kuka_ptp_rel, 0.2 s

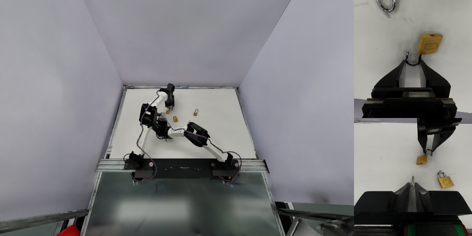R joints 65 144 97 6 60 35, 362 151 18, 95 -1 -32, -1 -100 0, 14. L joints -22 145 128 -53 -1 -24, 503 93 29, 34 -10 -94, -1 99 -11, 28. Camera -198 40 992, 52 0 -86, 0 -100 1

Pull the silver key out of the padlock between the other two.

R: PTP_REL {A1 0.13, A2 0.06, A3 -0.33, A4 0.24, A5 0.10, A6 0.16}
R: GRIP(0.0)
L: PTP_REL {A1 -0.46, A2 0.18, A3 0.98, A4 0.43, A5 2.15, A6 -1.37}
L: GRIP(0.0)
